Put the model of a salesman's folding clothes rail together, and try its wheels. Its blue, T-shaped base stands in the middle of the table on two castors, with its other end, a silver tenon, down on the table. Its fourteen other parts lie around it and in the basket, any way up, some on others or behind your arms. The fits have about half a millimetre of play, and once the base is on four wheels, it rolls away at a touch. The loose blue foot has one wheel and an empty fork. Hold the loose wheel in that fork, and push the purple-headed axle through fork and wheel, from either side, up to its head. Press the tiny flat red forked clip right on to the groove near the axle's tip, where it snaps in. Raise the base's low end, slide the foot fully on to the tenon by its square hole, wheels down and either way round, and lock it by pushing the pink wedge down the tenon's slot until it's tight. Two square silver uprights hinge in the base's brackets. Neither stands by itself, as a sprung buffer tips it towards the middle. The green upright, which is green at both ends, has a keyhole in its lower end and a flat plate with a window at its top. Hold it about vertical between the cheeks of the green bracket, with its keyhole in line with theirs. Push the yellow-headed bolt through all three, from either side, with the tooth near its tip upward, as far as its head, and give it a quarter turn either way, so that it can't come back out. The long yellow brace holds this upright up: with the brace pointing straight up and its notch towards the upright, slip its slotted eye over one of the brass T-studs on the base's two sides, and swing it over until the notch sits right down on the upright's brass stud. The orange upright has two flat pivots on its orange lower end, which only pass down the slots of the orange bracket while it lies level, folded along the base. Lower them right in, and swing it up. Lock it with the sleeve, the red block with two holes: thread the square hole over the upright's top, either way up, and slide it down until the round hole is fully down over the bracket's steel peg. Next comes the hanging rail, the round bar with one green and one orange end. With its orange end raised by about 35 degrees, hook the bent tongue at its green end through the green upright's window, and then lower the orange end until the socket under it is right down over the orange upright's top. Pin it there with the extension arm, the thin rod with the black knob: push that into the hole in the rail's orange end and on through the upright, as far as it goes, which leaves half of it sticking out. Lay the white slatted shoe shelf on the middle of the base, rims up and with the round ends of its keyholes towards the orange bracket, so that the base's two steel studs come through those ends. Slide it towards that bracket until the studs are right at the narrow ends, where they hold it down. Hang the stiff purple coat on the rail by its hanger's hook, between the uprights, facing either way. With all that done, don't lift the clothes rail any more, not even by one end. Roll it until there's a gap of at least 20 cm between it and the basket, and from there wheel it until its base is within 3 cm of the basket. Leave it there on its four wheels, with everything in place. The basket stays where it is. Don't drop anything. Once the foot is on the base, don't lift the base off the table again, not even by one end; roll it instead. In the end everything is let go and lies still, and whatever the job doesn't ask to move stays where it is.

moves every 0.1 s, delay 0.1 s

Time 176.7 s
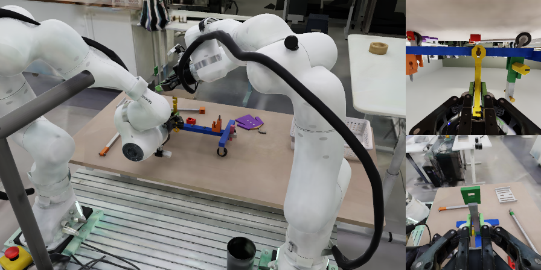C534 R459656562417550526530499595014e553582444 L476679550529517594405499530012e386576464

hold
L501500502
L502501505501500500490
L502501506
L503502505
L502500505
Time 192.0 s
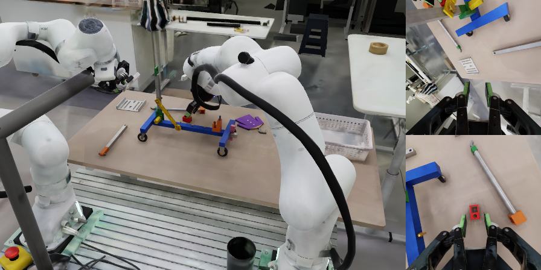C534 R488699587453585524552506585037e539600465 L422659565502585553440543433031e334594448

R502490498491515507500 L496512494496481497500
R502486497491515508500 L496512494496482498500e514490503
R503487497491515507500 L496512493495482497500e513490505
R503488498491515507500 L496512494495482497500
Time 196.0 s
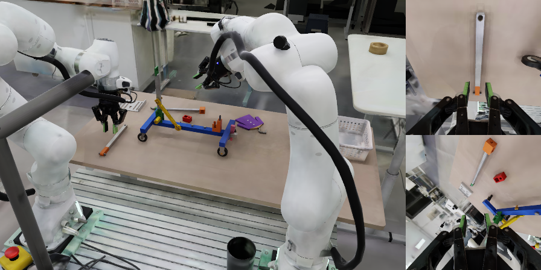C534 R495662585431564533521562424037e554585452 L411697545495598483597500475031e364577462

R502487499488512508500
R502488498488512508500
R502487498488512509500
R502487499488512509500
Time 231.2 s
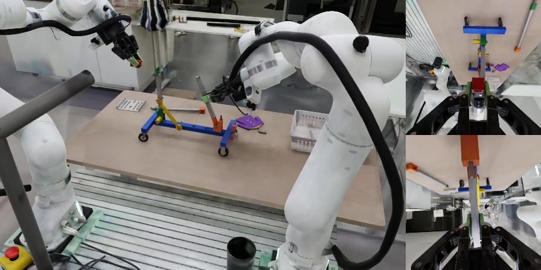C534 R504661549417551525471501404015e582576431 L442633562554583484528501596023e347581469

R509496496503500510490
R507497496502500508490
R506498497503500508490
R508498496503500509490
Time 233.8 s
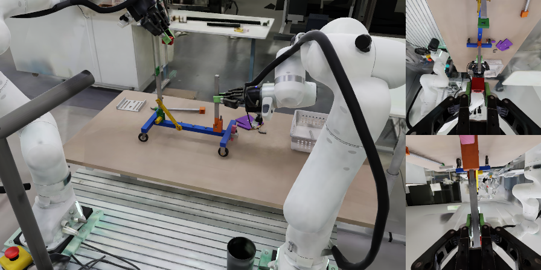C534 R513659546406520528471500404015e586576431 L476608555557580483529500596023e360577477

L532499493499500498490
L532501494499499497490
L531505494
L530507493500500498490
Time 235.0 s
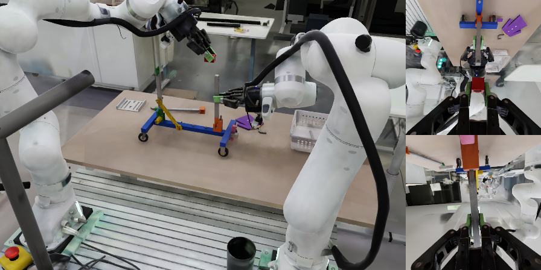C534 R513659546406519528472500404015e586576431 L512622547562576482528500596023e377575483

L510508497
L514511496
L513509497
L506505499500500499490
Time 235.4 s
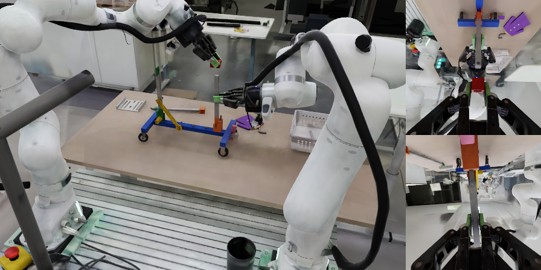C534 R513659546406519528472500404015e586576431 L516626545562576482528500596023e380575484

L502505500
L502507500
L503507500
L503506499
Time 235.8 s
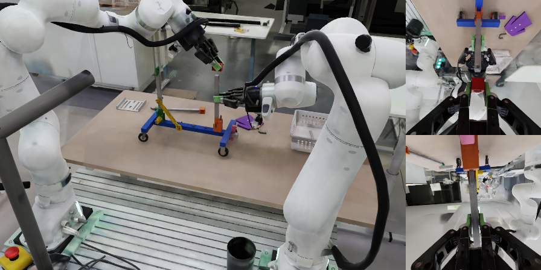C534 R513659546406519528472500404015e586576431 L517629545563576482528500596023e381575484

L502506499
L502504499
hold
hold
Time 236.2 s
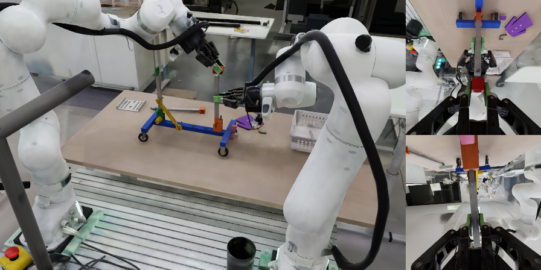C534 R513659546406519528472500404015e586576431 L518631545563576482528500596023e382575484

hold
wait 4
L499502499
L500505499
L500508499
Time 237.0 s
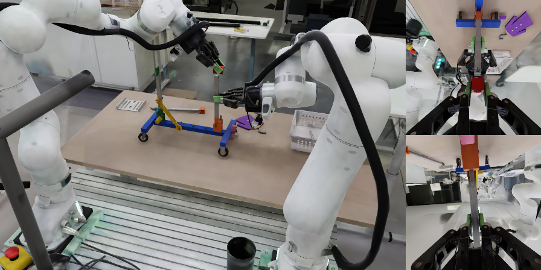C534 R513659546406519528472500404015e586576431 L518632545563575482528500596023e382575484

L500507500
L500505500
L500505500
L501507500
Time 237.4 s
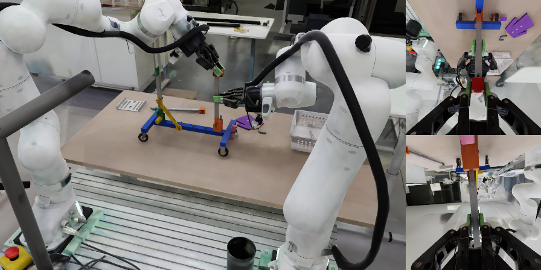C534 R513659546406519528472500404015e586576431 L518634545563575482528500596023e382575484

L500507501
L500508501
L500508500
L500508501
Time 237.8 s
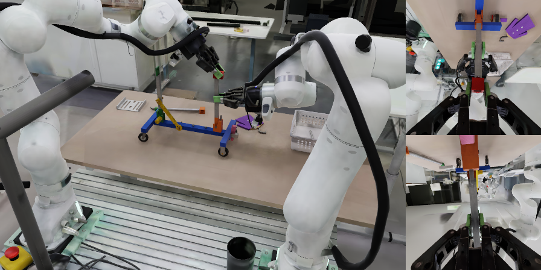C534 R513659546406519528472500404015e586576431 L518636545563575482528500596023e382575485

L500508501
L500507500
L500507500
L500507500
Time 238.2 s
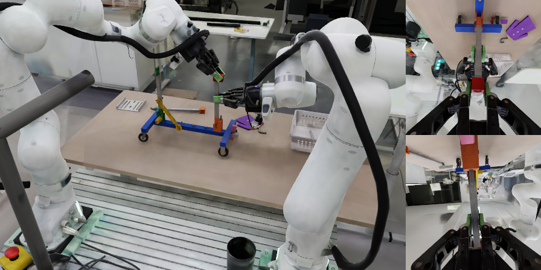C534 R513659546406519528472500404015e586576431 L518639545563575482528500596023e383575485

L500508500
L500508500
L500505500
hold
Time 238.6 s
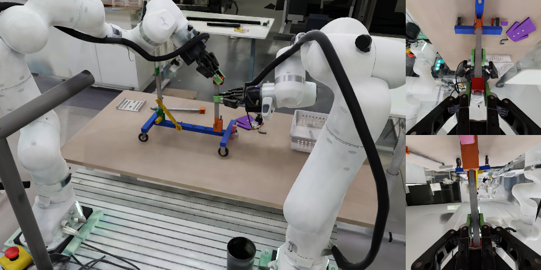C534 R513659546406519528472500404015e586576431 L518641545563575482528500596023e383575485

hold
hold
R500500500500500499514
R500500500500500499514
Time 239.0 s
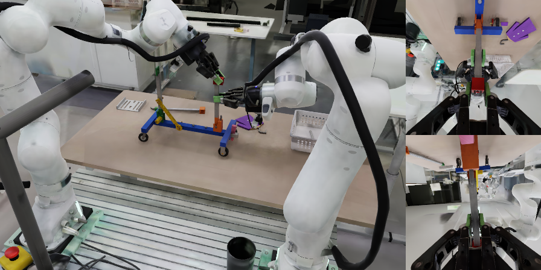C534 R513659546406519528472500404015e586576431 L518642545563575482528500596023e383575485

R500500500500500500514
R500505498500500499507
R512504494
R524498493
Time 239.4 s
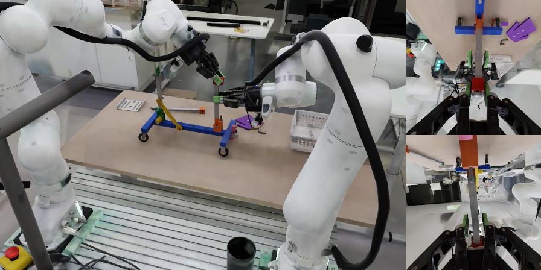C534 R514658546406520528471501404029e587576430 L518642545563575482528500596023e383575485

R533493488499500497500
R532495484498500494500
R530497484497500491500
R529497484497500491500
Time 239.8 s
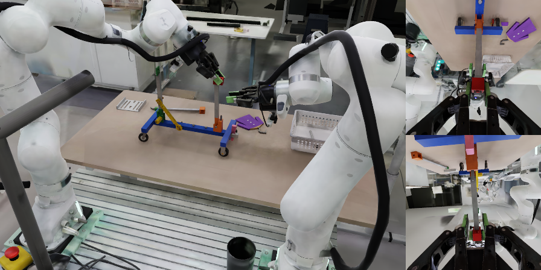C534 R527656542408525528471501404029e596577422 L518642545563575482528500596023e383575485

R531498484497499490500
R531497484497499490500
R531497484497500490500
R530498484497500491500
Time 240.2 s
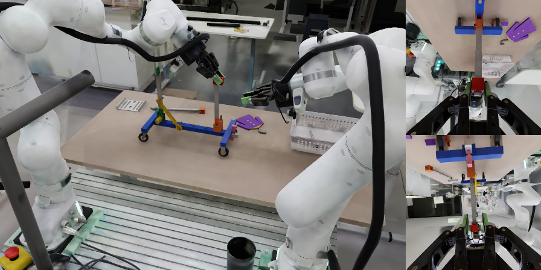C534 R540655536412539527471501404029e601579411 L518642545563575482528500596023e383575485

R517500489498500494500
R514499492498499495500
R515501492498499494500
R520498491498500494500
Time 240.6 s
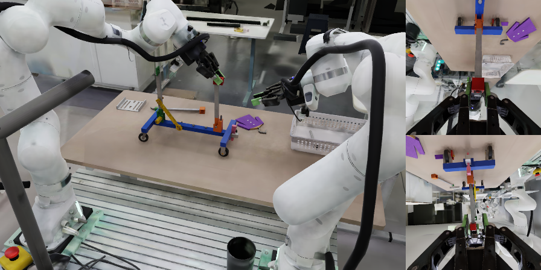C534 R548654532416548525472501404029e602580404 L518642545563575482528500596023e383575485

R512497492499500497500
R507500494499500497500
R507502496498500496500
R510500496499500497500
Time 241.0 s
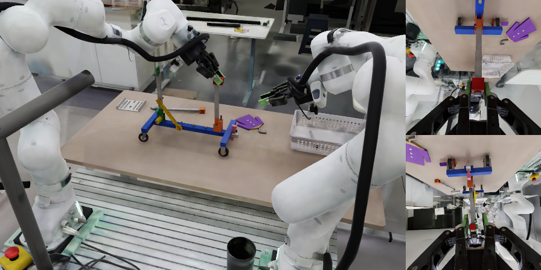C534 R554653530419553525471501404029e601581400 L518642545563575482528500596023e383575485

R508498495499499498500
R507499495499500498500
R506500496499500497500
R506499496
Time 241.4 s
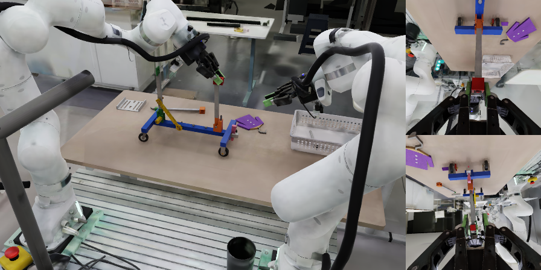C534 R557653528420556524471501404029e600581398 L518642545563575482528500596023e383575485

R505500497
R503500498
hold
hold
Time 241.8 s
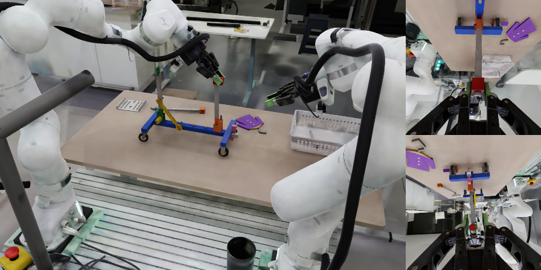C534 R559653528421556524471501404029e600581397 L518642545563575482528500596023e383575485

hold
L500508500
L501515500500500501490
L502521500
L503519500501500501490
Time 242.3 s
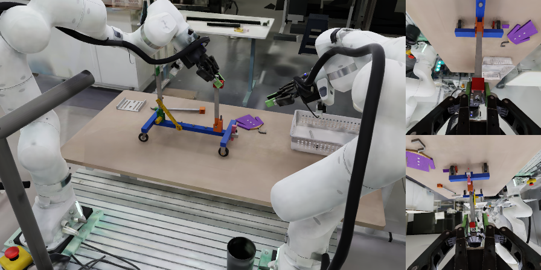C534 R559653527421557524472501404029e600581397 L519646545562576481528500596023e385575485

L502519499
L501520500501501501490
L501522500
L501522501
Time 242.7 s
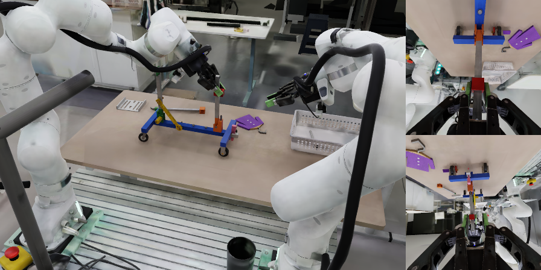C534 R559653527421557524472501404029e600581397 L519654544561577481529500596023e388576486

L500522500
L499522500
L500520500
L500518501
